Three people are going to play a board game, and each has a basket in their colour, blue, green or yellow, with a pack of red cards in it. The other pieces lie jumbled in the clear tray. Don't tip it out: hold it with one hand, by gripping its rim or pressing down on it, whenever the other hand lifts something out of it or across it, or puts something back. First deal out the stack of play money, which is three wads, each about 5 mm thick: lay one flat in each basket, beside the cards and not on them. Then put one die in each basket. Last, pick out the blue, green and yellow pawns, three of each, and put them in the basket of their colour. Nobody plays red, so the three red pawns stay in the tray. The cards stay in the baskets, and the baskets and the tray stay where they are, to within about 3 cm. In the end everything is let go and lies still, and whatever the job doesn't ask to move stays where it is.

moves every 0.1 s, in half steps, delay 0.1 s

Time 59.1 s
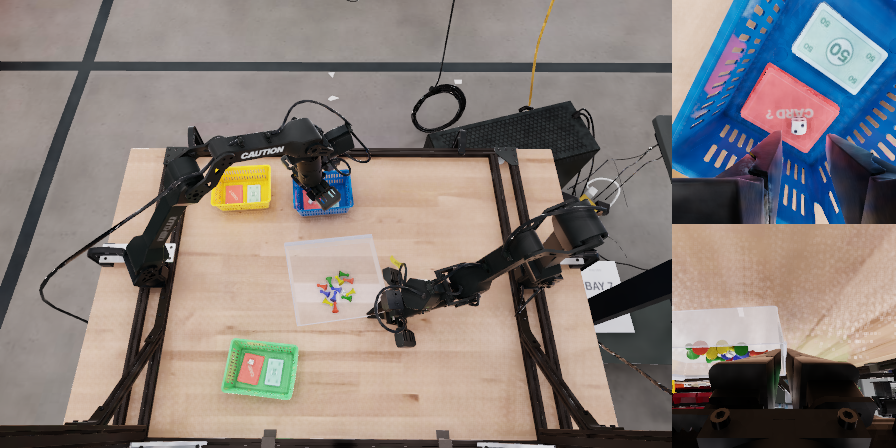C565 R518752308423563488512497401002 L483747386500600501562501421028

L498470499
L500472500
L499470502
L500470500
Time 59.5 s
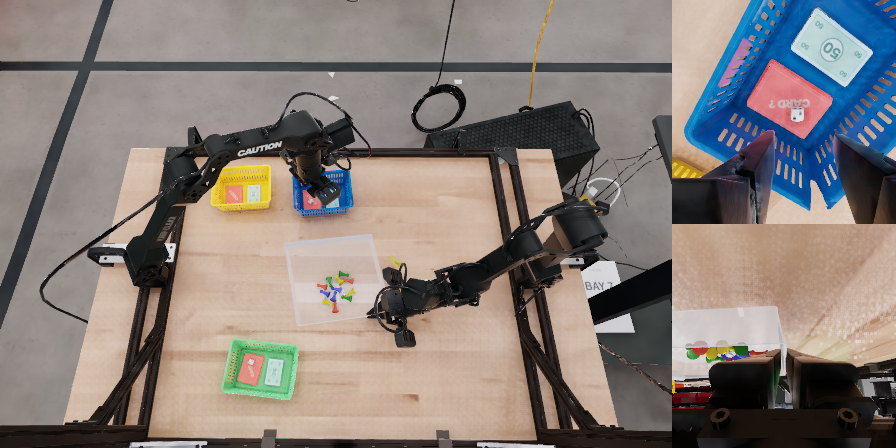C565 R518752308423563488512497401002 L483741386500600501562501421029

L500482500
L500494500
hold
hold
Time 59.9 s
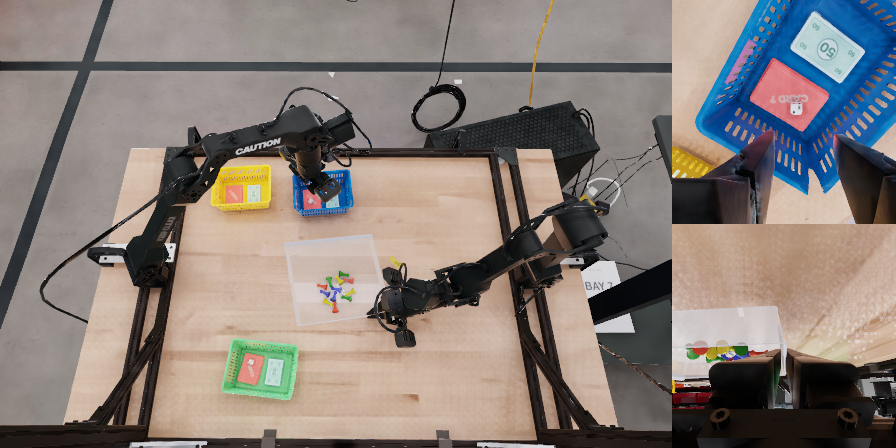C565 R518752308423563488512497401002 L483739386500600501562501421029

hold
L506504492498506499500
L522508466498522496500
L543512434499544492500
L557518401499566487500
L563520375500580483500
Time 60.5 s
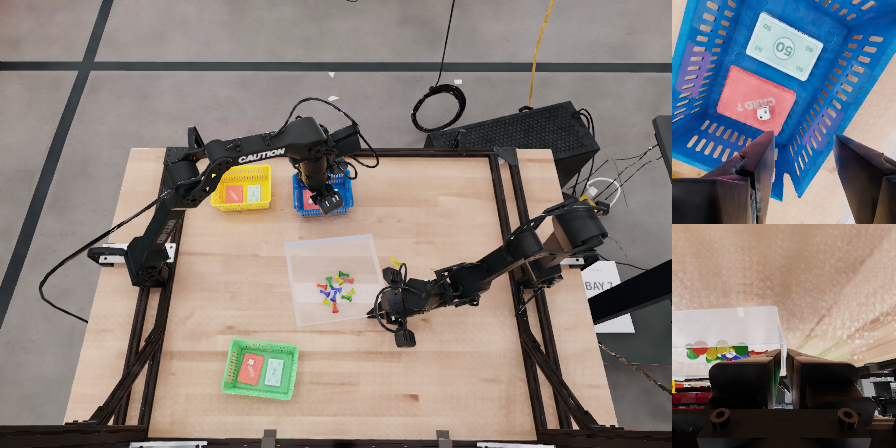C565 R518752308423563488512497401002 L490741375505600499539497408029

L558524355500588480500
L551522344499592477500
L538520342501592478500
L525518350501586478500
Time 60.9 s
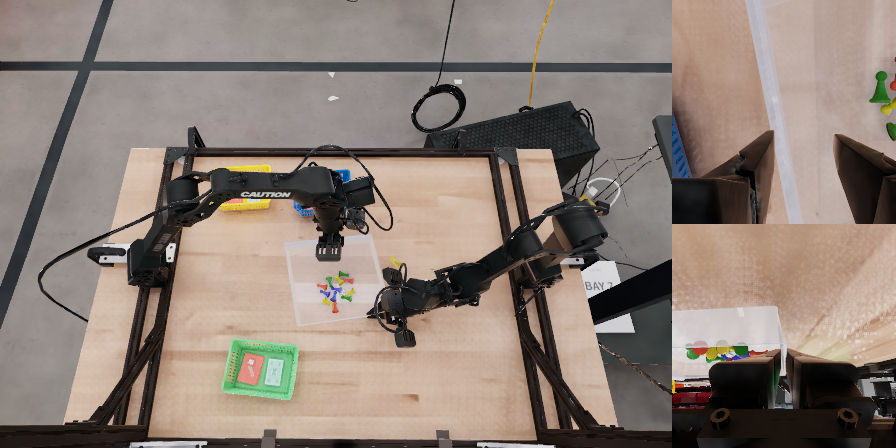C565 R518752308423563488512497401002 L500746345517598491476495403029

L512516371501574481500
L503510401501556486500
L500504438501534491500
L499502477500512497500
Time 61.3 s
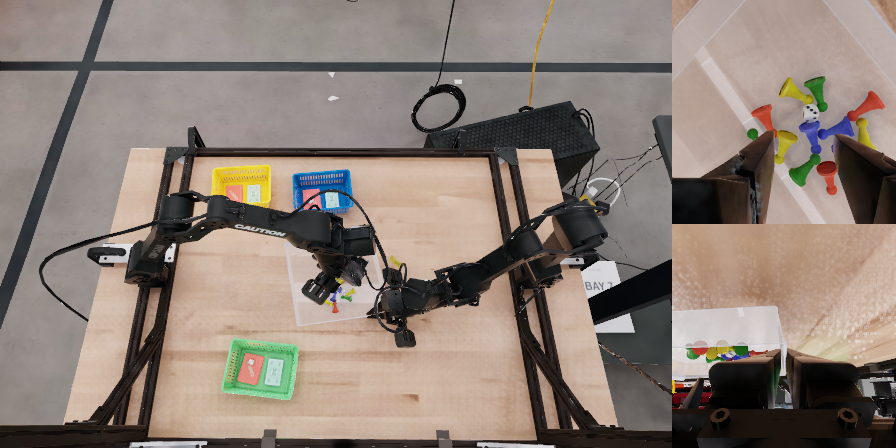C565 R518752308423563488512497401002 L502749324521596483439499421029

hold
hold
hold
hold
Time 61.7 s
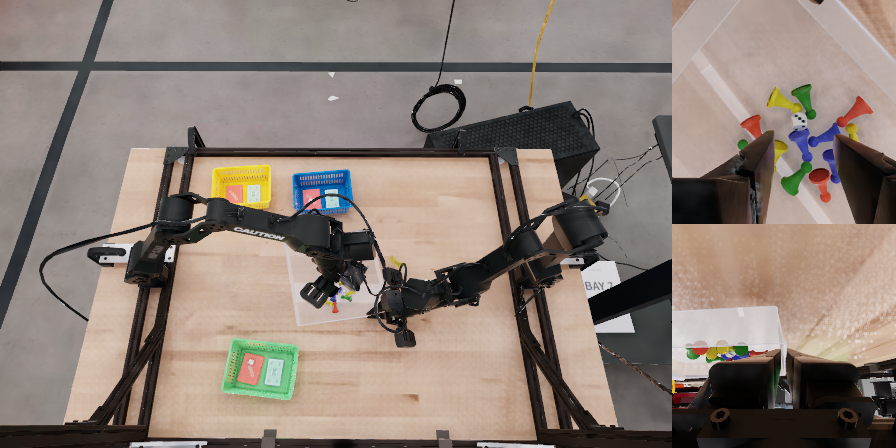C565 R518752308423563488512497401002 L502749324521596483438499421029

hold
L501510498500496500486
L501524498500490500486
L500522497500492500491
L502522497
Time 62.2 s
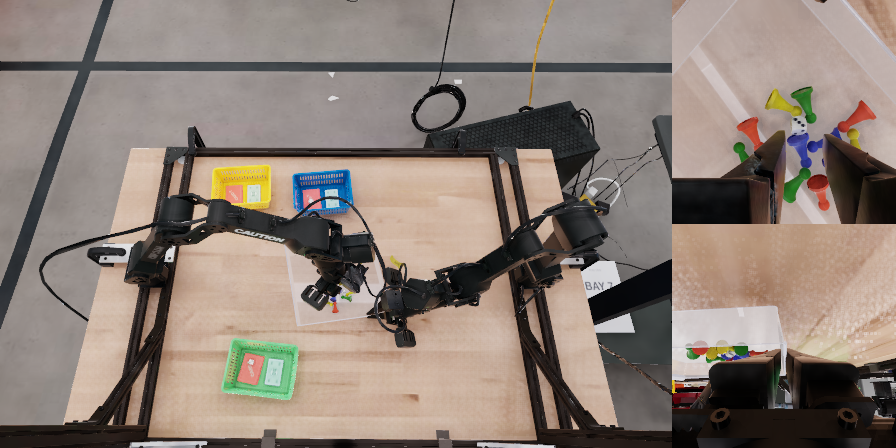C565 R518752308423563488512497401002 L502752323522596483442499418016

L506524495
L505530496
L505522496
L503516500
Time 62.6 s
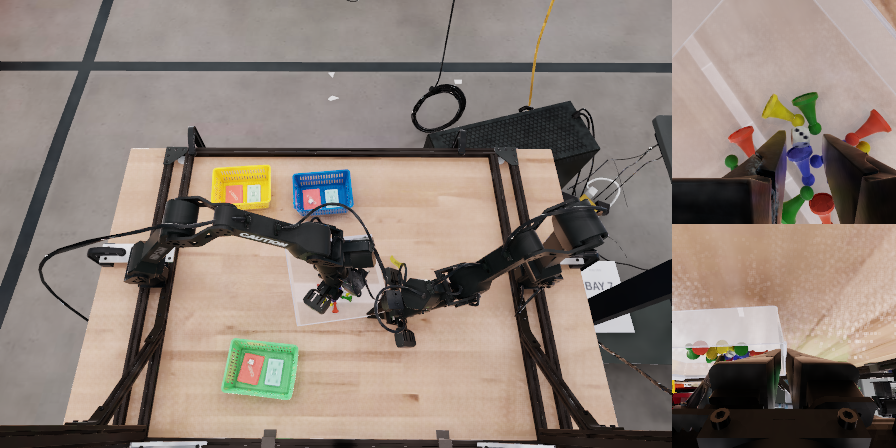C565 R518752308423563488512497401002 L503756323522596483442499419016

L503508500
L500506500
L500502500500500500494
L500502500500500500494
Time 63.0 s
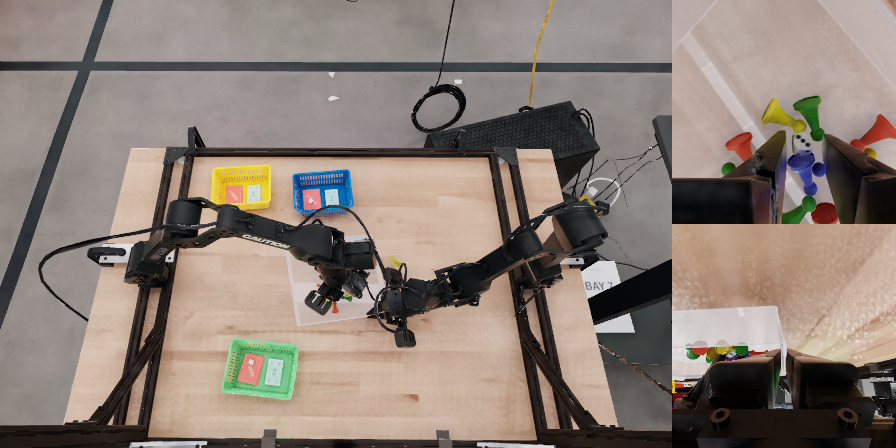C565 R518752308423563488512497401002 L503757323522596483442500419014

hold
hold
hold
hold
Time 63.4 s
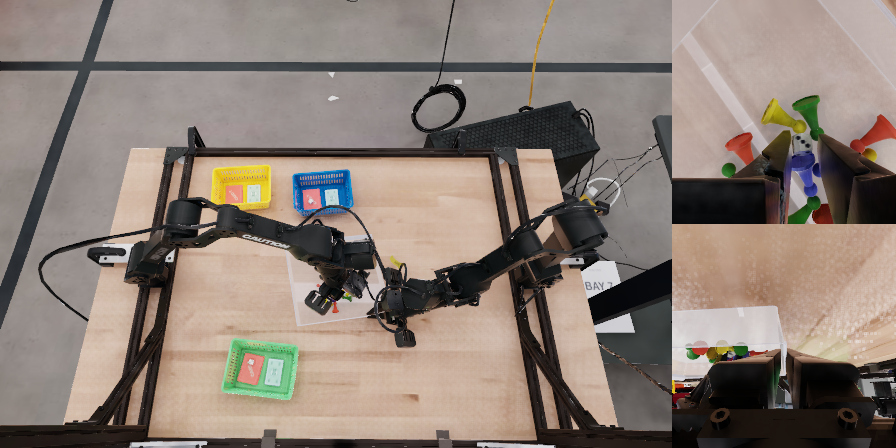C565 R518752308423563488512497401002 L503757323523596483442500419011

L498502499500500500490
L500500500500500500490
L499502502500500500491
L500500500500500500491
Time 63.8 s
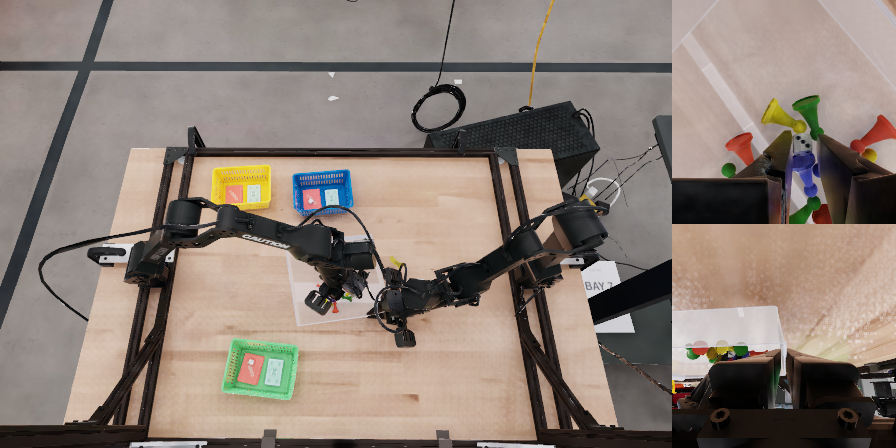C565 R518752308423563488512497401002 L503757323523596483442500419010

L500500500500500500491
L497488500
L493478503
L491472506
L494468505
L495468506
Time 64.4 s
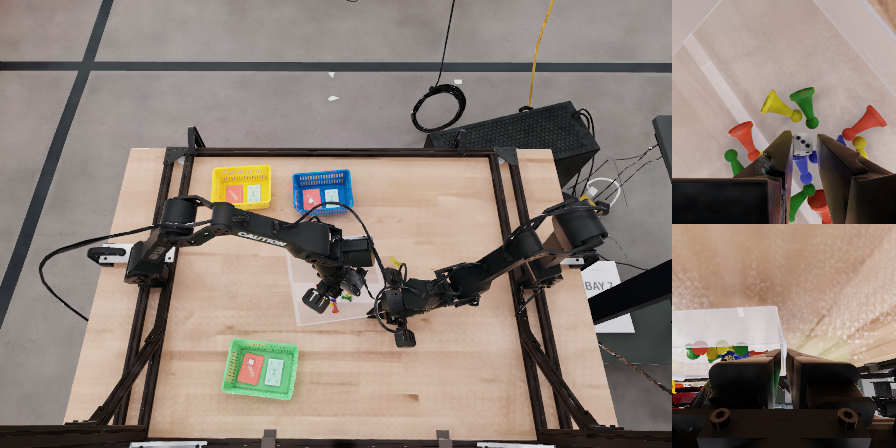C565 R518752308423563488512497401002 L502753323522596484442499418010

L495468504
L495470504
L498474503
L498486503
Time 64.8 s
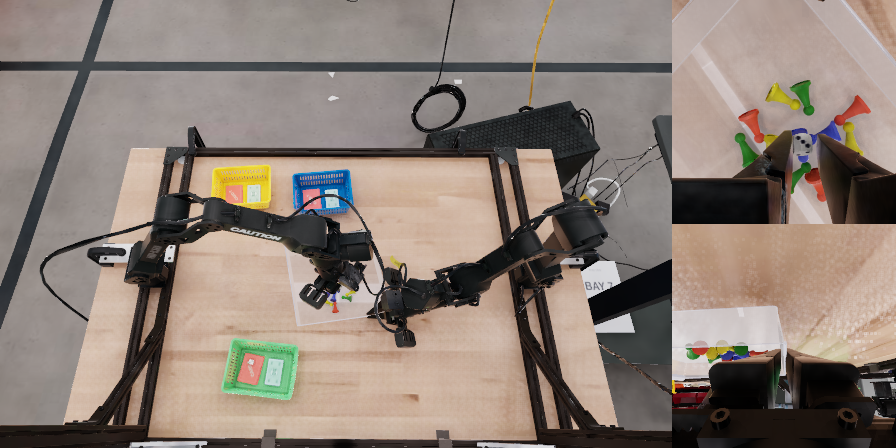C565 R518752308423563488512497401002 L501747324522596483442499418010

L499492502
hold
hold
hold
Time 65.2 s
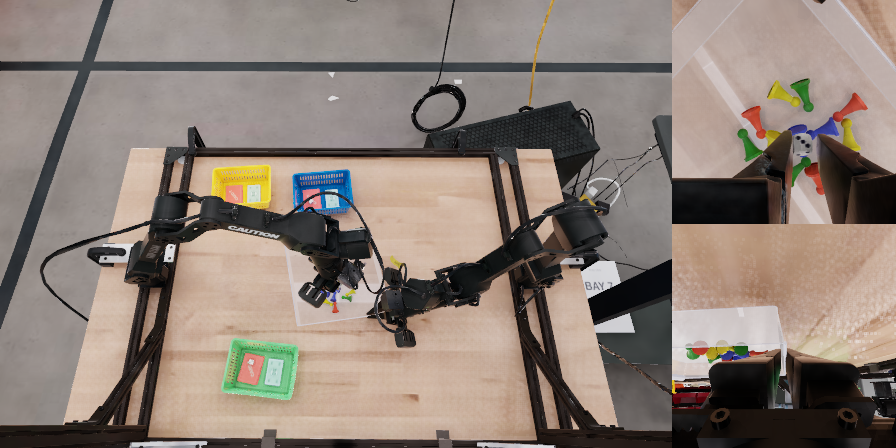C565 R518752308423563488512497401002 L500746324523596483442500418010

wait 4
L498500513
L489496546503494502491
L473490592506488505491
L453484634510484507491
L430482662511482508491
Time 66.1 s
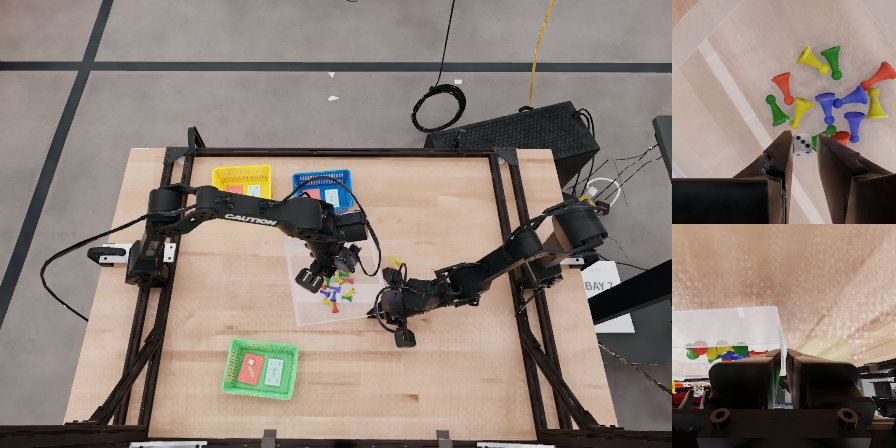C565 R518752308423563488512497401002 L496744340521597488448501415010

L403480674512478511491
L379478674512476514491
L357478660509476514491
L342480640507476515491
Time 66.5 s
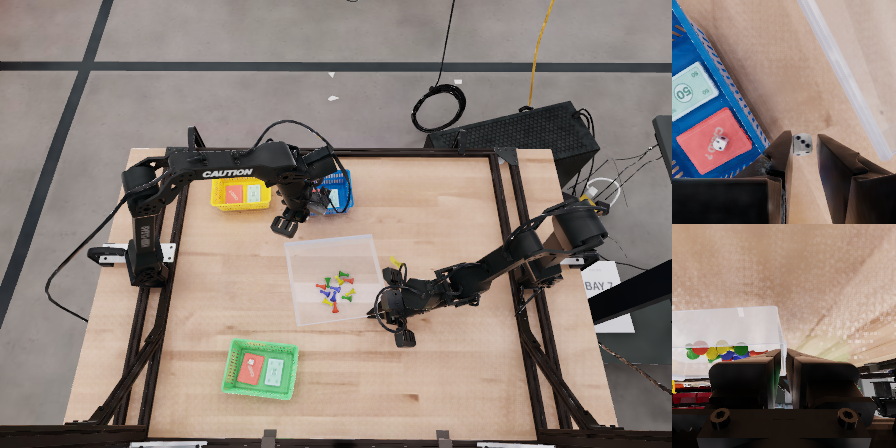C565 R518752308423563488512497401002 L473740374514599498462504408010

L336482614504476518491
L342482585503478517491
L353484559499480514491
L376488538497484510491
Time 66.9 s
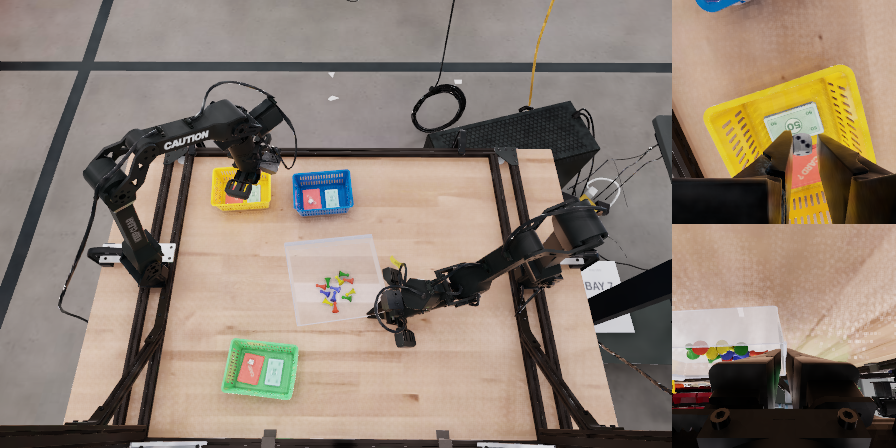C565 R518752308423563488512497401002 L441736393504600501477501403010

L408492522499488509491
L446496510499494504491
L480498503
hold
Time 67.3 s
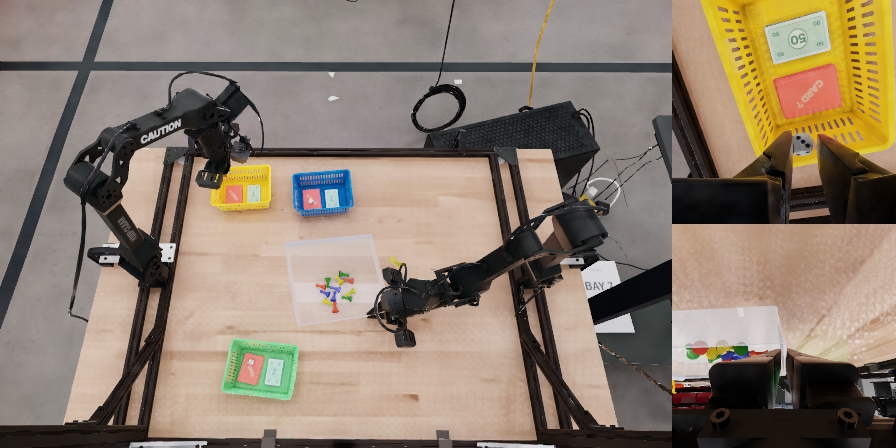C565 R518752308423563488512497401002 L428734396500600500482500402010

hold
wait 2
L500512500
L500524500
L500530500
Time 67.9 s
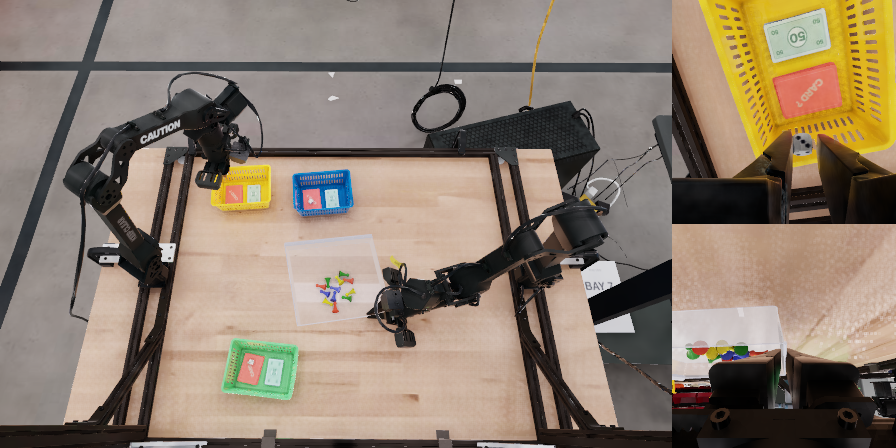C565 R518752308423563488512497401002 L429736396500600500482500402010

L500530500
L500530500
L502528501
L502528501
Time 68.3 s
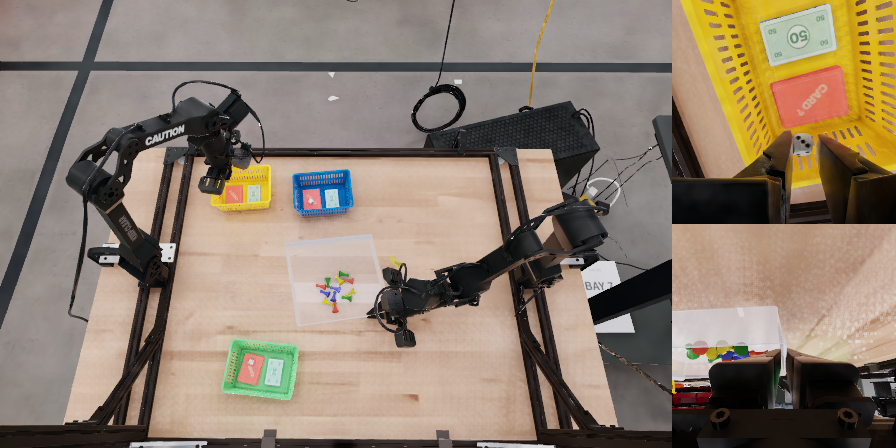C565 R518752308423563488512497401002 L429742395500600500482500402010

L500530500
L499530502
L500530500
L500530500
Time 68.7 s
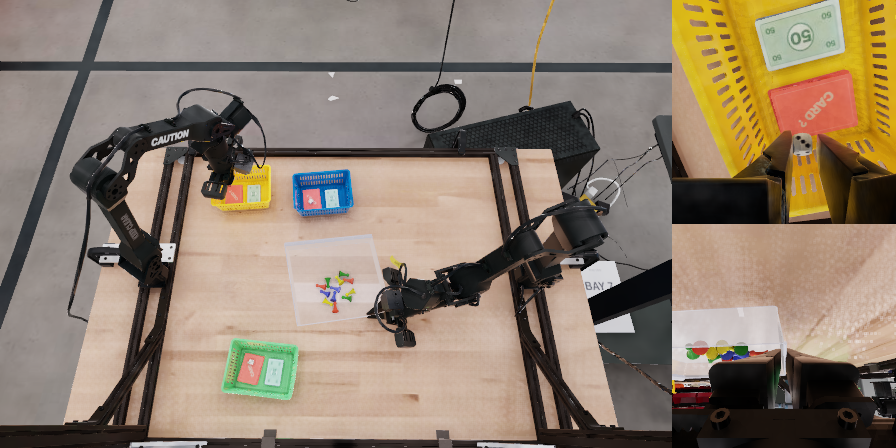C565 R518752308423563488512497401002 L429748395500600500482500402010

L500530500
L500528500
L502520501
L502514501
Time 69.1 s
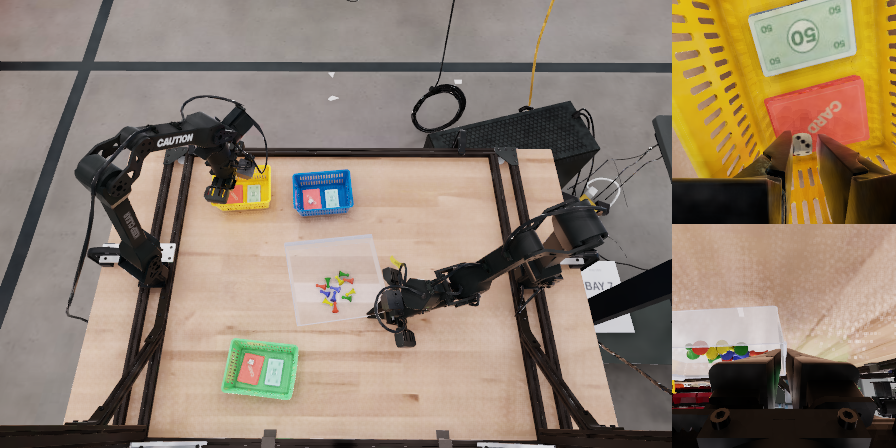C565 R518752308423563488512497401002 L429753395500600500482500402010

L499508502500500500514
L498504499499500502507
L500500500500500500505
hold
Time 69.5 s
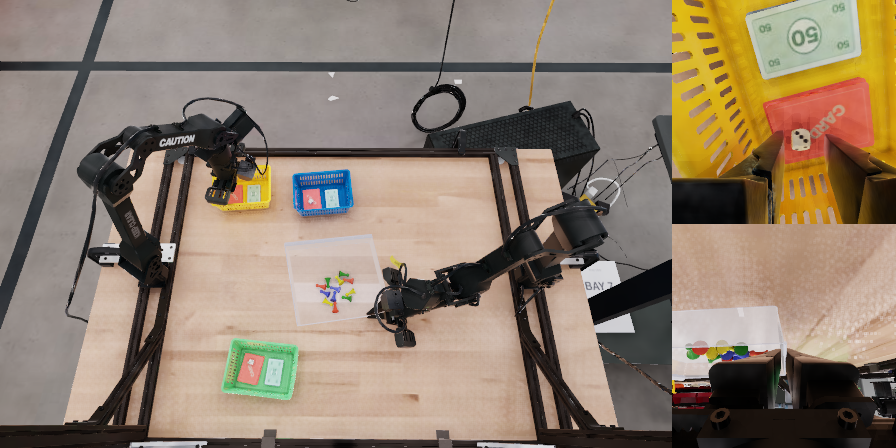C565 R518752308423563488512497401002 L428754395500600499482499402017

hold
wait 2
L502488501
L502476501
L500470500
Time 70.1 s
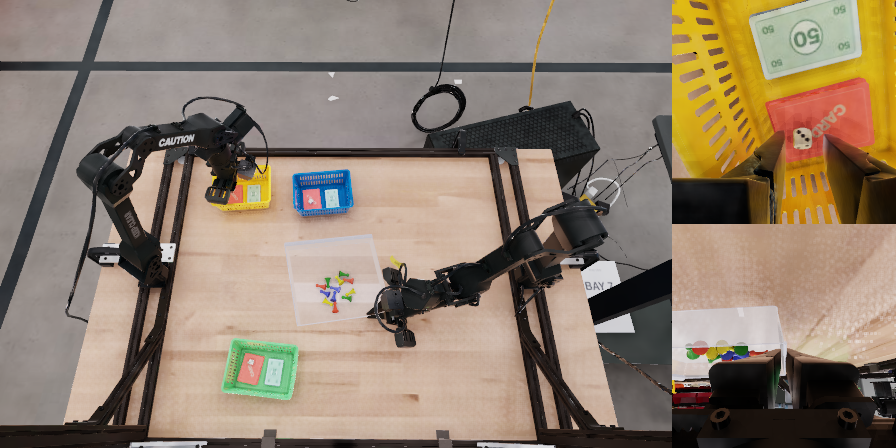C565 R518752308423563488512497401002 L429752396501600500482500402017

L498470499
L500470500500500500513
L500470500500500500513
L500470500500500500508
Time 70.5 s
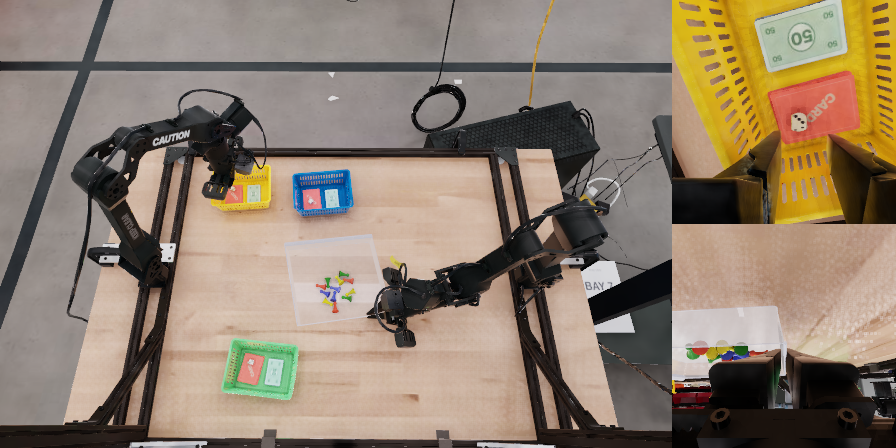C565 R518752308423563488512497401002 L429746395500600500482500402028

L500470500
L500468500
L500470500
L500480500
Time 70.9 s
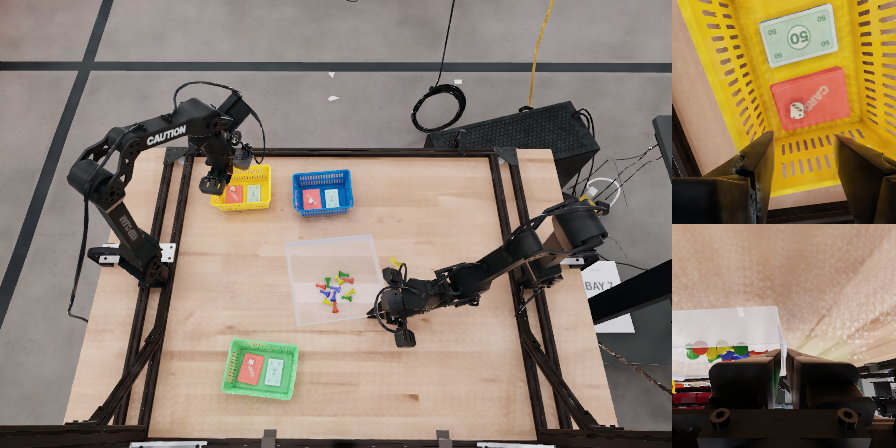C565 R518752308423563488512497401002 L429740395500600499481500402029

L500492500
hold
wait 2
L508498499500504500500
L532500493500516500500
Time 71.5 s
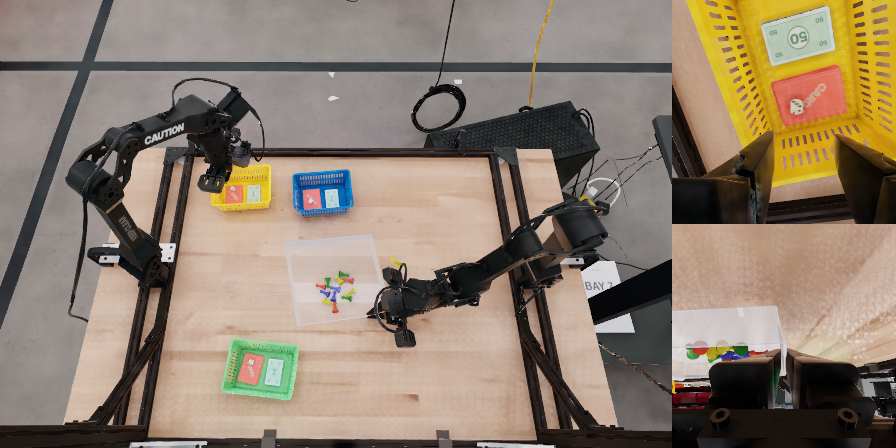C565 R518752308423563488512497401002 L429739396500600500481500402029

L563500484500534500500
L593502471500552500500
L617504451502566501500
L635506430502576501500
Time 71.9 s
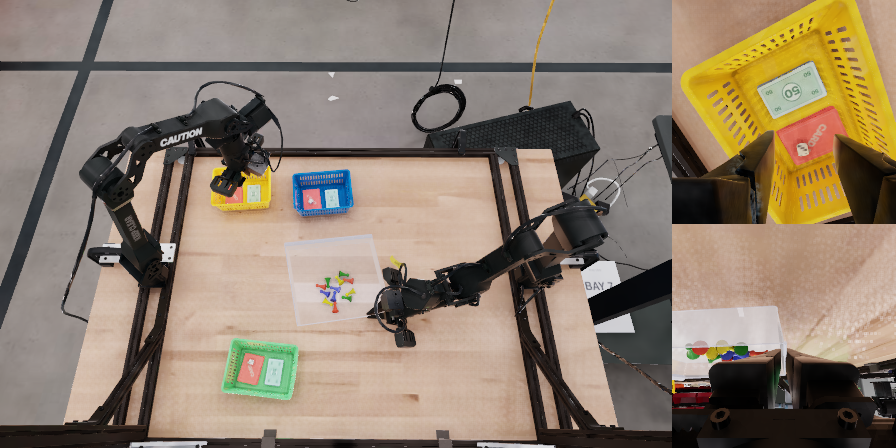C565 R518752308423563488512497401002 L446740390500600500450500413029

L644508407500582500500
L642512386500586500500
L633516364500586500500
L616518350500584500500
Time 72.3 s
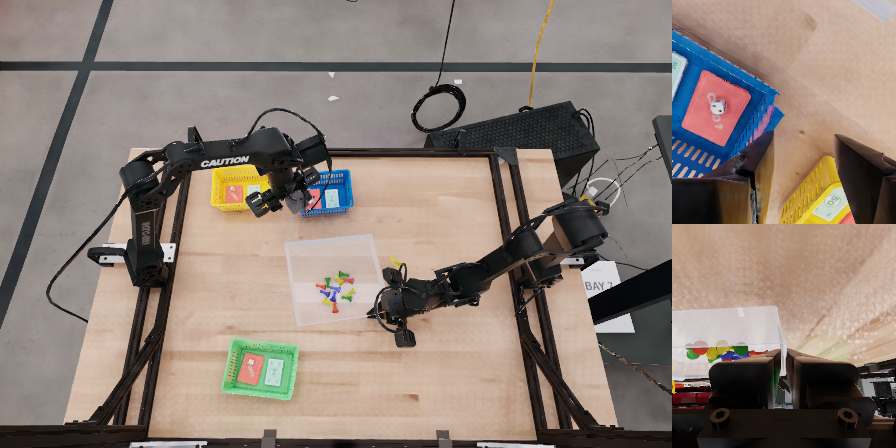C565 R518752308423563488512497401002 L474742369500600500410500455029

L597520346500578500500
L574520351502570501500
L552518370502560501500
L533514400500544500500
